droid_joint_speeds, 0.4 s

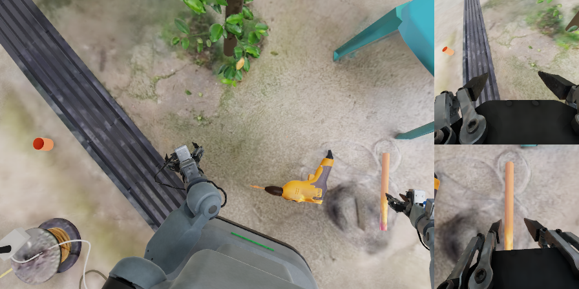R joints -66 33 3 72 39 -30 -20, 372 -479 71, 33 11 -94, 31 -95 -1, 51. L joints 96 -77 -19 -125 -45 27 -78, 262 359 256, 36 60 -71, 71 -67 -21, 101. Camera 281 95 1189, 4 14 -99, 34 -93 -12

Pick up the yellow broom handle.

[0.14, 0.10, -0.06, -0.07, -0.04, -0.09, 0.04, 0.51, 0.00, 0.00, 0.00, 0.00, 0.00, 0.00, 0.00, 0.00]
